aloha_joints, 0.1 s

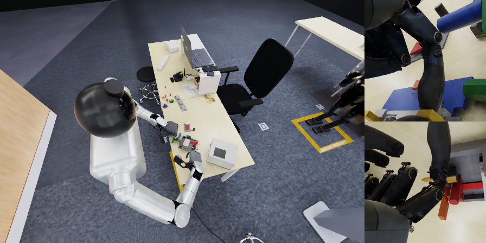R joints -42 -34 67 -82 30 26 -29, 322 -159 71, -31 13 -94, 40 92 0, 37, tips 22 90 51, 6 151 132, -22 87 78, -43 102 82, -63 120 75. L joints -9 13 -48 -94 -67 -33 17, 289 114 19, 5 12 -99, -87 50 1, 4, tips 21 -61 65, 13 -121 128, -18 -101 59, -38 -117 63, -56 -130 67. Camera 177 -462 1081, 19 52 -83, 94 -34 0
[-0.156, 0.234, -0.830, -1.648, -1.173, -0.583, 0.302, 0.04, 0.021, -0.061, 0.065, 0.013, -0.121, 0.128, -0.018, -0.101, 0.059, -0.038, -0.117, 0.063, -0.056, -0.130, 0.067, -0.737, -0.591, 1.177, -1.436, 0.527, 0.450, -0.503, 0.37, 0.022, 0.090, 0.051, 0.006, 0.151, 0.132, -0.022, 0.087, 0.078, -0.043, 0.102, 0.082, -0.063, 0.120, 0.075]

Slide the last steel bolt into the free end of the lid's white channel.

[-0.158, 0.244, -0.824, -1.649, -1.169, -0.581, 0.295, 0.00, 0.020, -0.061, 0.064, 0.013, -0.121, 0.128, -0.018, -0.101, 0.059, -0.038, -0.117, 0.063, -0.056, -0.130, 0.067, -0.737, -0.591, 1.177, -1.436, 0.527, 0.450, -0.503, 0.39, 0.022, 0.090, 0.050, 0.006, 0.151, 0.132, -0.022, 0.086, 0.078, -0.043, 0.102, 0.082, -0.063, 0.120, 0.075]
